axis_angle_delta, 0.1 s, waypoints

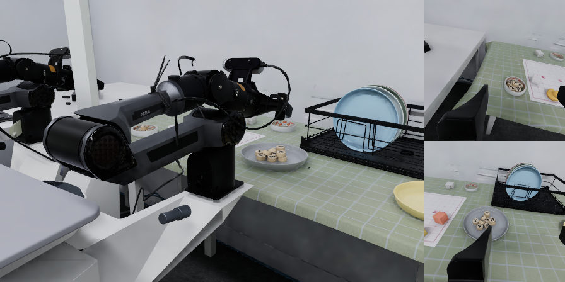R 172 -316 185, 93 -7 -35, -5 -100 7, 100. L 175 293 183, 94 -2 -34, 1 -99 11, 100. Camera -567 -676 372, 79 54 -30, 57 -82 0

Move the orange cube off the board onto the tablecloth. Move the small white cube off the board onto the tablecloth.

right position: 0.1 0.6 0.0; rotation: -0.17 0.91 0.38 6.3; gripper: 6.0
left position: 0.1 -0.4 0.0; rotation: 0.13 0.96 -0.25 6.0; gripper: 6.0
